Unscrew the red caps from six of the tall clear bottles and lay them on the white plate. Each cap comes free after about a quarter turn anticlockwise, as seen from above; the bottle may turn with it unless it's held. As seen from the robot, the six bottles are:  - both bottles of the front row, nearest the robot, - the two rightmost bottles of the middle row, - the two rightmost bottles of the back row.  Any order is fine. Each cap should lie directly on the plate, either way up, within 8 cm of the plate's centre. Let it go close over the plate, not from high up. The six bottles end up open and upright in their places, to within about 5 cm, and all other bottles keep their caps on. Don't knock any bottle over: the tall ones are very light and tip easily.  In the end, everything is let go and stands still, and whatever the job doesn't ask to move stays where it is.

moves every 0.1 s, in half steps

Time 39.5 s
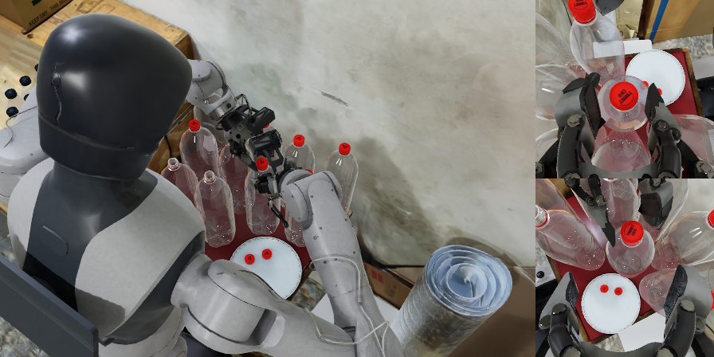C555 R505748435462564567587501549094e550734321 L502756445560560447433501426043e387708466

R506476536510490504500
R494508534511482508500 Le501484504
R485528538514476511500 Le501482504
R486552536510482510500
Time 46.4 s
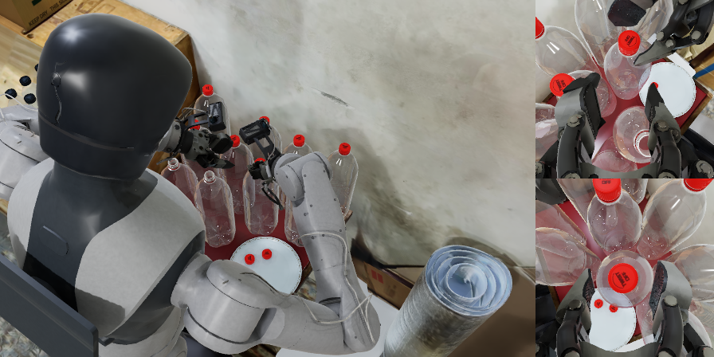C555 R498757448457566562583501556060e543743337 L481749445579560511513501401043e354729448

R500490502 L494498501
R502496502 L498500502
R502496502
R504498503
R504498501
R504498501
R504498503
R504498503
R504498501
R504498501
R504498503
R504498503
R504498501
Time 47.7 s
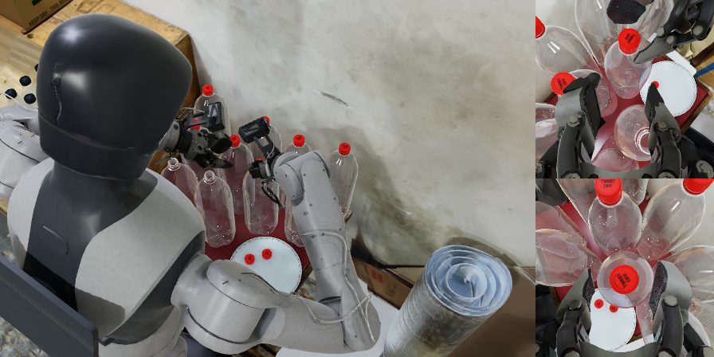C555 R498756448457566562583501556060e543743338 L481749445579560511512501401043e354729448

R502498498500500498485
R502498498500500498485
R502498498500498500460
R504498501500498500460
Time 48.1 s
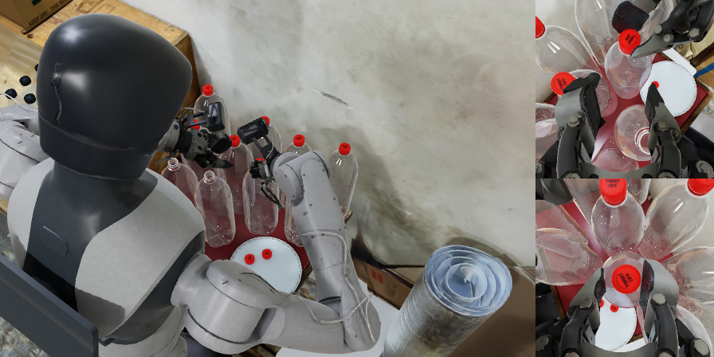C555 R497756448456566561582501557033e544743338 L481749445579560511512502401043e354729448

R508498501500492498464
R506496501500484498471
R508490501500482500471
R508482503500484500471
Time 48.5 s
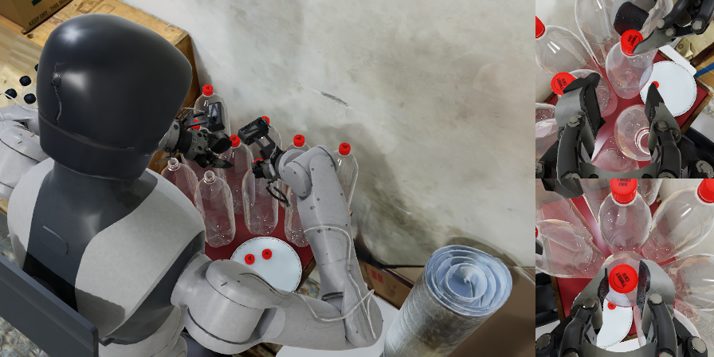C555 R497756447450566555575501567029e545741339 L481749445579560511512502401043e354729448

R507468505500492500490e518474515
R505456505e520470514
R508470503
R508488503
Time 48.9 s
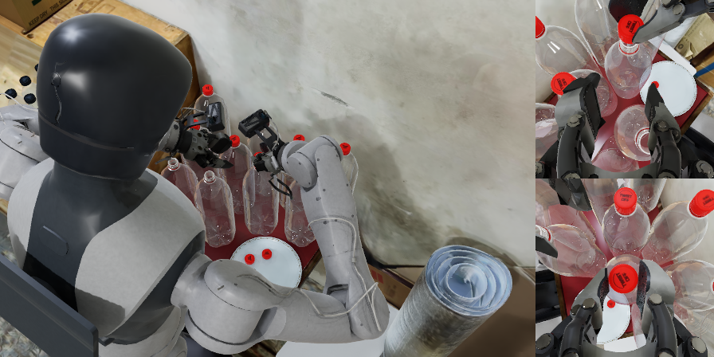C555 R497750447448566554573501569029e547738342 L481749445579560511512502401043e354729448

R506498501
R506498501
R506498501
R504498501
R504498501
R504498501
R504498501
R504498503
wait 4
R515500482 L522488512498508498500
R527502462 L547476524499516496500
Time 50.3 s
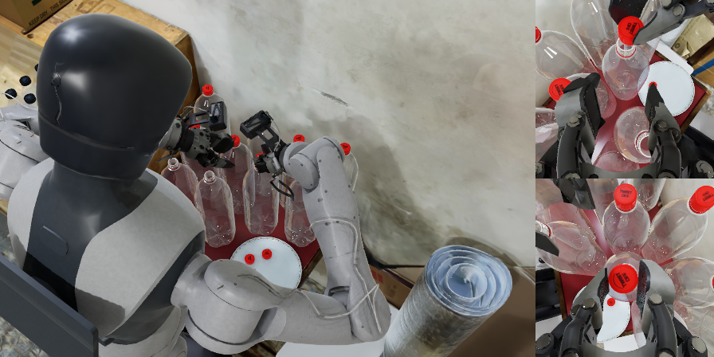C555 R498750446448566554573501569029e548737341 L482749445580560507509501400043e355729448

R528514452500506498490 L560470541501516496500
R520526453500508498490 L560476541501518496500
R508540453500508500490 L562484543501520494500
R502550452498510500490 L562492543499520496500
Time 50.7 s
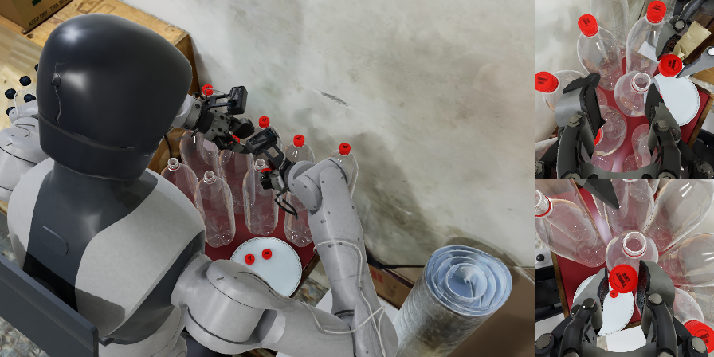C555 R502755437451566557576500565029e549736327 L495744453582557494492502400043e367730453

R494558452496510499490 L560500543499520496500
R492560454498510500490 L559502545499520496500
R493560458498512500490 L554510542499518496500
R493564458496512499490 L549510537499516496500
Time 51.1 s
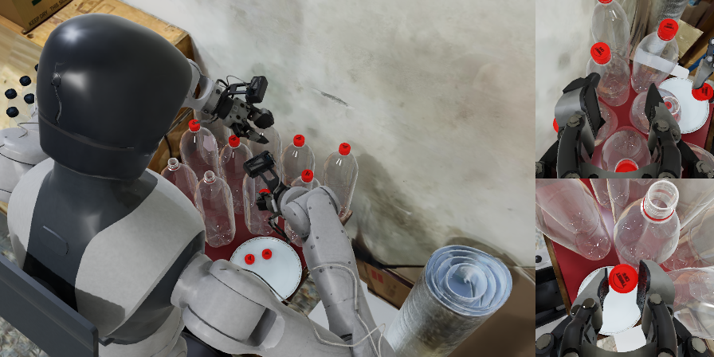C555 R501766429457566561581500558029e548736315 L506745461582554482477502403043e379730456

R493564460496512499490 L536512528498514498500
R493566460496512499490 L529508523498510500500
R493566460498510500490 L523508518498508500500
R490566462498510500490 L522506514498508498500
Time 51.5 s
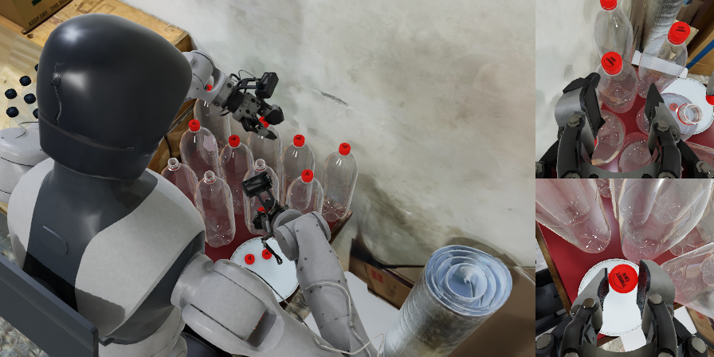C555 R500778423463567564586499551029e546734306 L511747465581553475469502405043e386729458

R490568464496510499490 L520508514498506498500
R488568465496508501490 L520508514498506500500
R490568466496508501490 L520510514500508500500
R492570466496508499490 L520508514500508498500
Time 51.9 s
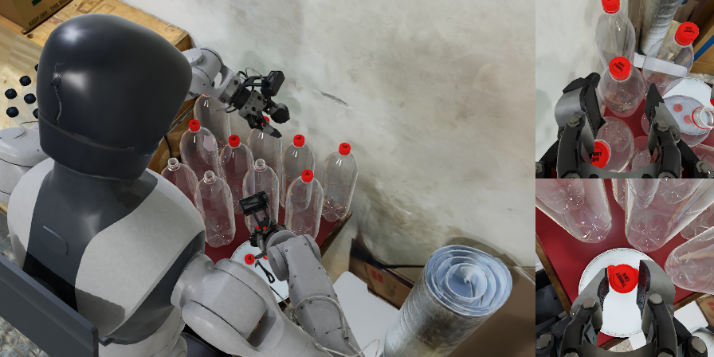C555 R499791417467568566589500545029e543734301 L515748468580551470464502407043e392728458

R489568470496506499490e477516478 L518510515498506500500
R487568471e475518482 L518510515498506500500
R486566475500504502490 L513506508
R486568475 L508502503
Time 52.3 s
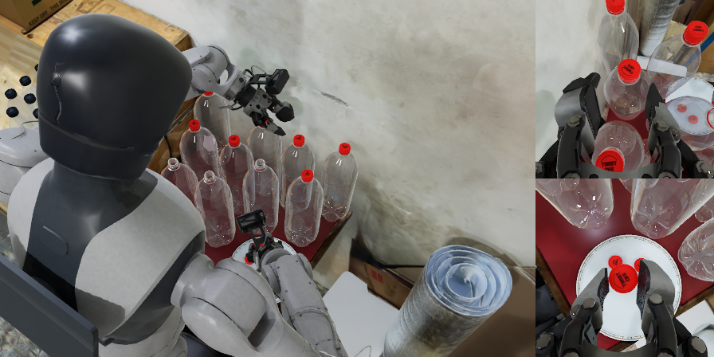C555 R497804413469568567591499542029e539737298 L517750470580551467461501408043e396727458

R484570475498502502490
R487570480
R492544486 Le497486508
R493538491498502502490 Le496484510
